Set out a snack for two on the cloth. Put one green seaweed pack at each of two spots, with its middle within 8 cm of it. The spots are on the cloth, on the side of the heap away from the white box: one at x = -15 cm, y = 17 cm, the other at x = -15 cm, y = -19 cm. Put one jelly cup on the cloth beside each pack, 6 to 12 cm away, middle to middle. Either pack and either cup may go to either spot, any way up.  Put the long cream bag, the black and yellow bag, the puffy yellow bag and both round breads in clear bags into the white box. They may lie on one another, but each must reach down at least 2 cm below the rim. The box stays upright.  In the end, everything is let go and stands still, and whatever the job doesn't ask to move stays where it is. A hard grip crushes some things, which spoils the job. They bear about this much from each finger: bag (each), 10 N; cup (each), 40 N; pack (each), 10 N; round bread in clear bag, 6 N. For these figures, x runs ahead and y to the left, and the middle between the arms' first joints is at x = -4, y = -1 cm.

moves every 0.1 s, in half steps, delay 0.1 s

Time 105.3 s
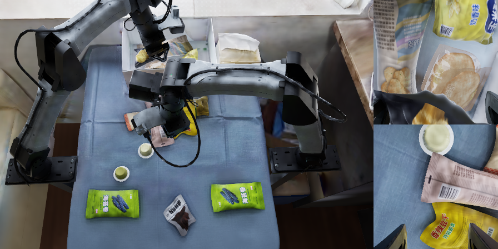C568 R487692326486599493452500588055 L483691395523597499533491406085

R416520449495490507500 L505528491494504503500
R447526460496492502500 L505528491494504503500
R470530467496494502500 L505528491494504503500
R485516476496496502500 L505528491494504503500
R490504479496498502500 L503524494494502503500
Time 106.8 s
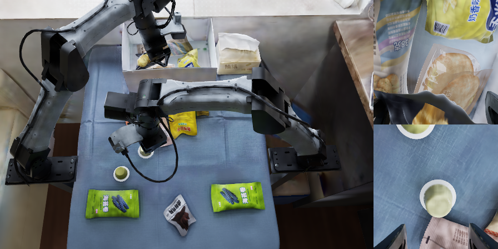C568 R474699318484598490446500584055 L483695393521598495531489406085

R500496502 L500496502
L502494502
R500496502 L500496502
L500496502
L500496502
L500496502
L500496502
R494514499 L500496502502500498514
R490530497 L502496500502500498514
R487546495 L500496498500500500507
R493564493 L498494496
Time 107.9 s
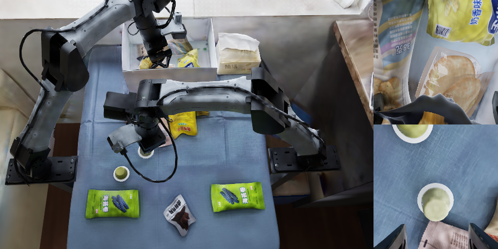C568 R471700318481598490446498584055 L484696394522598496531489406097

R501566492499500494500 L498492498
R505560491 L498494498
R505546493 L500492500
R505536493 L498494498
R505528493 L500494500
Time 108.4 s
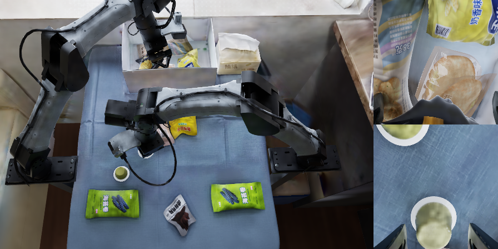C568 R471708318482598490446499584055 L484696394522598496531489406097

R506524495 L500494500
R506520495 L500494500
R506520495 L500494500
R506520495 L500496500
R506520495
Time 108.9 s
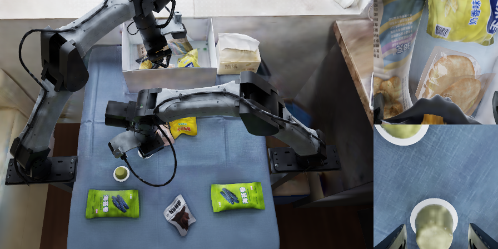C568 R471709318482598490446499584055 L484695394522597496531489406097

R506516495
R504510498
hold
hold
hold
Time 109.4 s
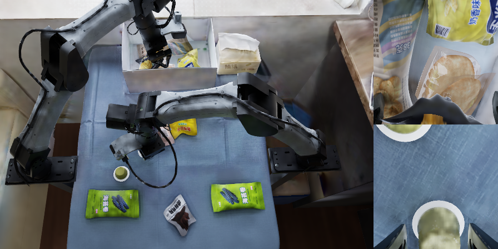C568 R471711317484598489446500584055 L484695394522597496531489406097

hold
R500498500500500500495 L507484507504500496500
R500498500500500500495 L512472515509500493500
R500498500500500500492 L507444511509500493500
R500498500500500500492 L498426502507500495500
R500498500500500500492 L463422474506500499500
R500498500500500500492 L430446450501500508500
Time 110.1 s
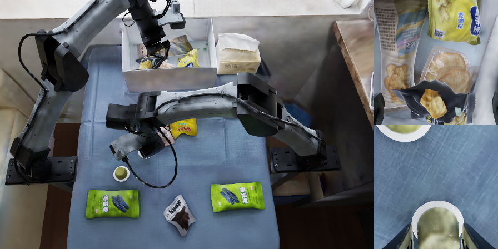C568 R471711317484598489446500584041 L483680393526596501531493405097

R500498500500500500492 L390472418495500523500
R500498500500500500492 L373476414499500526500
R500498500500500500492 L365492413501500526500
R498498500500500500495 L361506415503500526500
R498498500500500500495 L364514417503500524500
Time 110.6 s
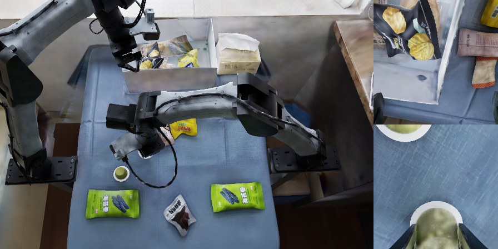C568 R471711317484598489446500584036 L460672371514599498530493405097

R498498500500500500506 L362516421503498524500
L374516434503498522500
L386516441502498520500
R492494497 L404520453498498520500
R485490494 L417520459498498518500
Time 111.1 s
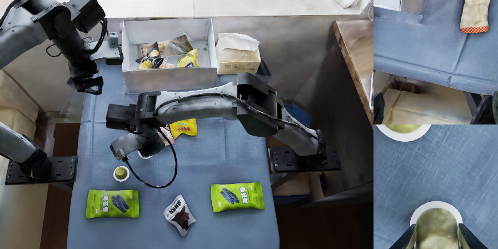C568 R471712317484598489446500584036 L439670356507600501531498405097

R473476495501500508500 L443522480498498516500
R464462498502500514500 L465522494495498513500
R482448502501500506500 L478524503495498511500
R502440504500500496500 L482524502493498511500
R511448505 L482524502493496511500
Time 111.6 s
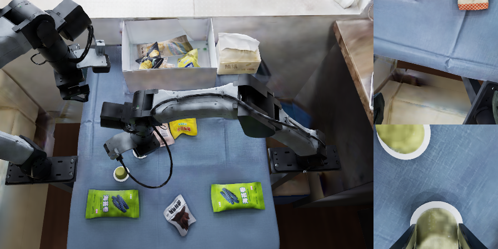C568 R469705316484598489446501584036 L433670351504600502530500405097

R505456506 L482522504495496511500
R505472506 L486520504495498509500
R499474506 L492516503497498506500
R497474506501500508500 L496512502
R497472506501500508500 L500506502
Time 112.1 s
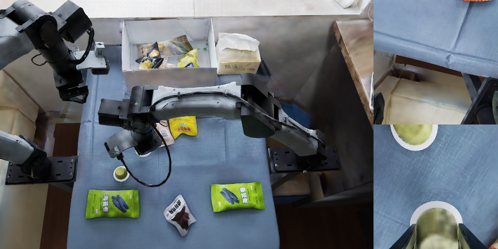C568 R471703316486598489446502584036 L430673351500600500531500405097

R499474506
R499474506
R499474506
R498474504
R500478502
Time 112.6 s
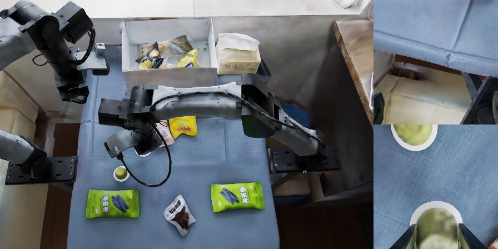C568 R470702316486598489446501584036 L430673352499600499531500405097

R500486502
R502496502
R502506502
R502508502
R502508500
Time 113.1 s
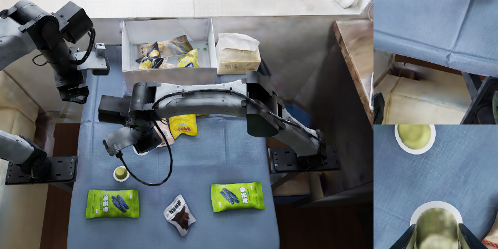C568 R470699316483598489446500584036 L430673352499600499531500405097

R502508502
R502506502
R502506500
R500504500
R500504500
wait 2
R522502497
R543502493
R579494487
R598478481500498504500
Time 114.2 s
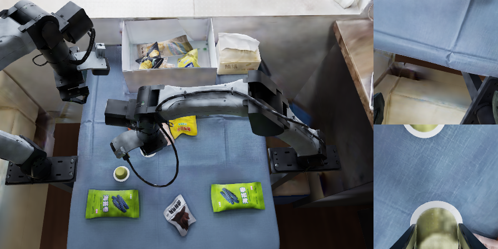C568 R476703316487598489446502584036 L430673352499600499532500405097

R622472474501496506500
R633476470501496506500
R643484467500494502500
R645490463500494502500
R639492464500494504500
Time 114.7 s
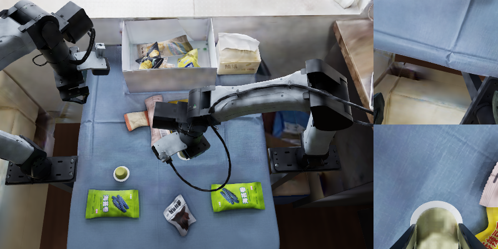C568 R509699311486598489444502583036 L430673352499600499532500405097

R637494464500494504500
R619510468
R604526474500496502500
R568550482
R543562487
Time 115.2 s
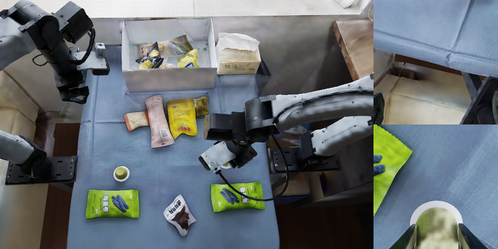C568 R534702306484598488440500580036 L430673352499600499532500405097

R519558492
R513548494
R504528496
R504518496
R502512496
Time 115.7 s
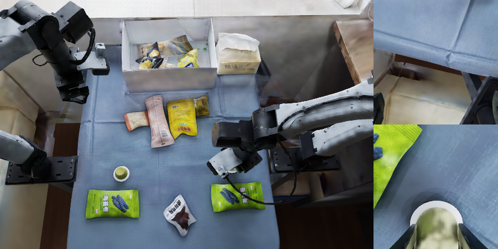C568 R537709305483598488440500580036 L430673352499600499532500405097

R502512496
R502512496
R502508498
R502504500
hold
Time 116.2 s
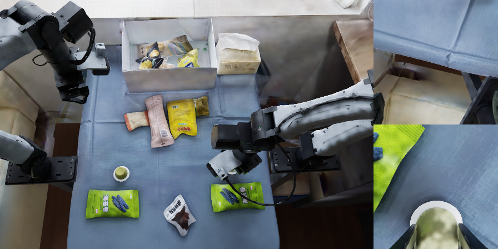C568 R537710305485598488440501580036 L430673352499600499532500405097

hold
hold
hold
R500500500500500500518
R500500500500500500518
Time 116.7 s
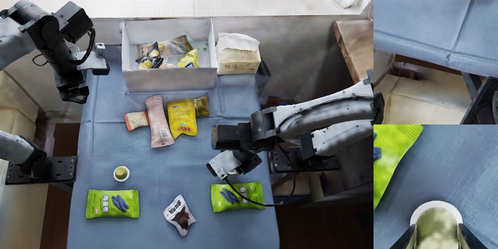C568 R537711305485598488441500581039 L430673352499600499532500405097

R500500500500500500510
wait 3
R484488500500500504500
R468474500499500510500
R468448500501500508500
R468420500501500508500
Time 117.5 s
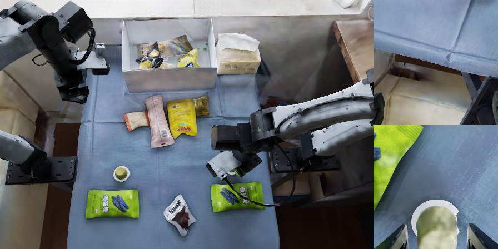C568 R536710305484598489441500581053 L430673352499600500532500405097

R486392502504500502500
R502374502508500497500
R520372502512500497500
R535380504513500494500
R547398507513502494500
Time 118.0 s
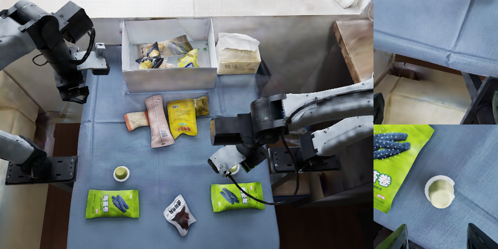C568 R540691304495600492440503580053 L430673352499600500532500405097

R543410507512502497500
R537424506510502501500
R531434506508502501500
R515454504505502506500
R502468504503502508500
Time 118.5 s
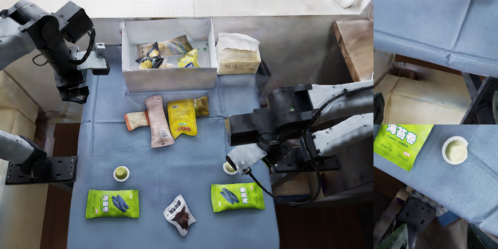C568 R551677305504600499440503580053 L430673352499600500532500405097

R498478502501502508500
R498478502501502506500
R498478502501502506500
R498478502501500508500
R498484500501500506500
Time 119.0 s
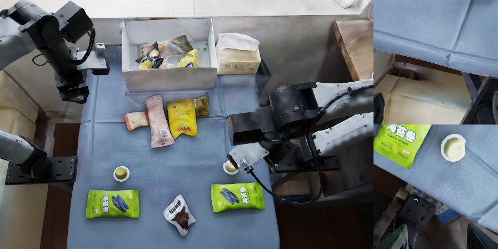C568 R551675305503600500440502580053 L430673352499600500532500405097

R500490500
R498496500
hold
hold
hold
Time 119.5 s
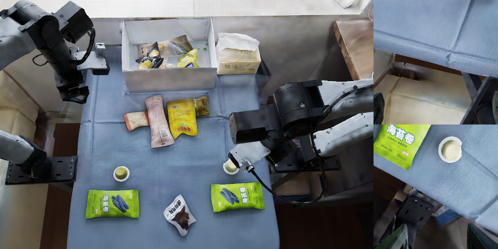C568 R551674305501600500440500580053 L430673352499600500532500405097

hold
hold
hold
hold
hold
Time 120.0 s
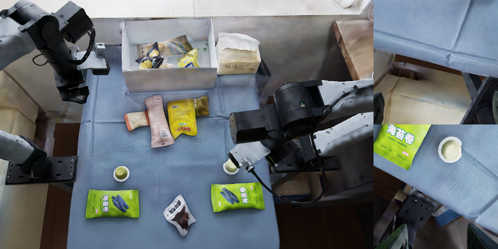C568 R551674305501600500440500580053 L430673352499600500532500405097

hold
hold
hold
hold
hold
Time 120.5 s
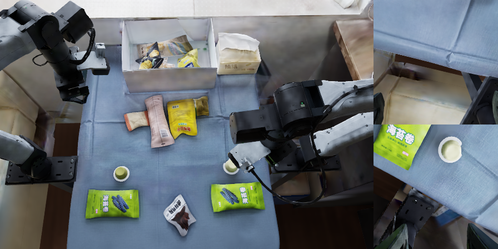C568 R551674305501600500440500580053 L430673352499600500532500405097

done
